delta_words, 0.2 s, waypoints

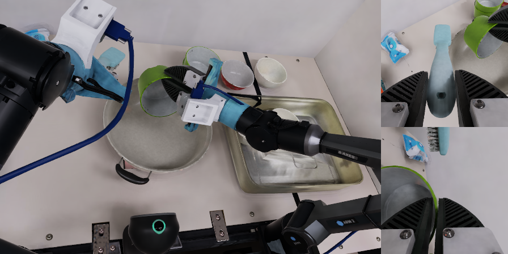R 116 525 474, -74 28 61, 6 -88 47, 6. L -40 430 363, 17 72 67, 95 7 -31, 30. Camera 734, 25 80 54, 95 -30 0

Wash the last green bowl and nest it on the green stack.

R right 3 up 6 near 15 tipaway 9 ccw 3 tipleft 1 close 6 L left 16 down 3 away 13 tipnear 1 ccw 7 tipright 4 close 30
